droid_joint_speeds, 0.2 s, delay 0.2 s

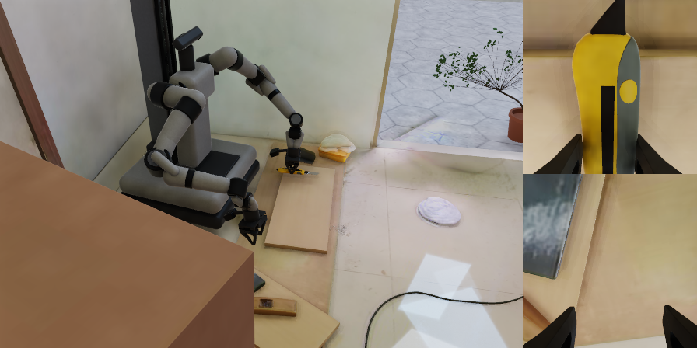R joints -2 63 -5 -110 -80 -67 -42, 389 -344 167, 18 -2 -98, 10 100 0, 53. L joints -26 54 -50 -87 -75 -46 -42, 355 264 71, -2 1 -100, -15 99 2, 32. Camera 818 -1526 1309, -27 78 -56, 94 33 0

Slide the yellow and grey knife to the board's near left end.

[0.00, 0.00, 0.00, 0.00, 0.00, 0.00, 0.00, 0.40, -0.09, -0.74, 0.04, 0.35, 0.09, 0.07, -0.49, 1.00]
